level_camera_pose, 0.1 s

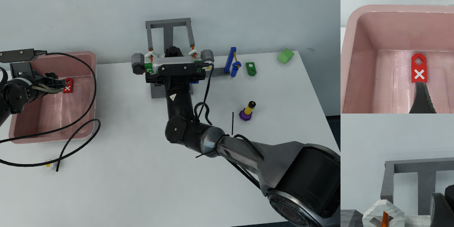R 8 486 413, -8 3 100, 100 2 8, 22. L -340 555 384, -8 70 71, 99 1 10, 40. Camera 703, 0 89 45, 100 0 0
R502621353492503600600502508022 L415639346492570571599501510040

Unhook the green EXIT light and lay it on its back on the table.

R502622352492505600600501508000 L415639346492570571599501510041
